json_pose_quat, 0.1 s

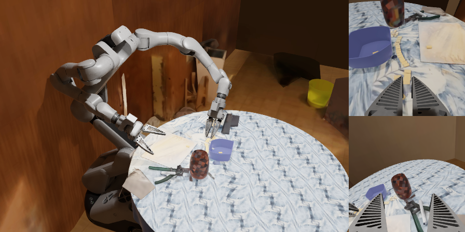R 335 -264 189, 92 -1 -38, -13 -95 -29, 119. L 519 99 23, -8 -65 -75, -99 12 0, 22. Camera 855 -1468 1255, -28 78 -56, 94 34 0
{"right": {"position": [0.335, -0.264, 0.189], "rotation": [0.085, -0.819, 0.139, -0.550], "gripper": 0.119}, "left": {"position": [0.519, 0.099, 0.023], "rotation": [0.265, 0.621, -0.700, 0.233], "gripper": 0.022}}

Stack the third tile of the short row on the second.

{"left": {"position": [0.519, 0.098, 0.019], "gripper": 0.023}}
